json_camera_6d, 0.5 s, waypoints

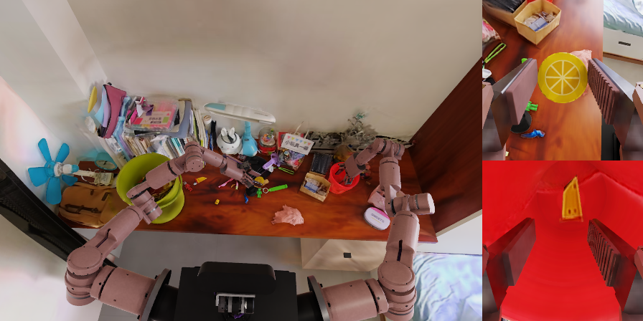R 484 87 1380, -15 45 88, 15 89 -43, 45. L 71 80 1170, 74 37 56, 10 76 -64, 44. Camera 1301, 0 -53 -85
{"right": {"position": [0.484, 0.087, 1.380], "rotation": [0.978, -0.067, 0.199, 0.148, 0.891, -0.429], "gripper": 0.045}, "left": {"position": [0.071, 0.080, 1.170], "rotation": [0.665, -0.529, -0.527, 0.103, 0.765, -0.636], "gripper": 0.044}}

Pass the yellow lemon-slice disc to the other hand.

{"right": {"position": [0.483, 0.083, 1.374], "rotation": [0.971, -0.080, 0.227, 0.171, 0.894, -0.414], "gripper": 0.045}, "left": {"position": [0.072, 0.080, 1.167], "rotation": [0.664, -0.524, -0.534, 0.096, 0.768, -0.633], "gripper": 0.038}}
